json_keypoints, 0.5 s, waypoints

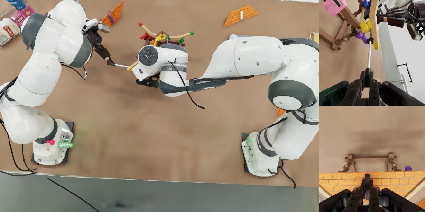R 306 20 192, 36 -7 -93, 14 99 -2, 11. L 355 260 159, -69 -64 -34, -49 7 87, 13. Camera -262 -6 1205, 35 0 -94, 5 -100 2
{"right": {"points": [262.5, 28.4, 303.7, 304.1, 4.9, 192.5, 308.4, 35.8, 192.0]}, "left": {"points": [437.5, 337.6, 199.6, 347.0, 261.5, 173.1, 363.5, 259.3, 144.2]}}

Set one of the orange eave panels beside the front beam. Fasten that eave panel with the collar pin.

{"right": {"points": [263.2, 28.4, 303.8, 305.6, 10.2, 192.5, 308.3, 30.1, 192.1]}, "left": {"points": [435.3, 322.2, 199.5, 347.8, 245.8, 167.6, 357.8, 244.4, 150.0]}}
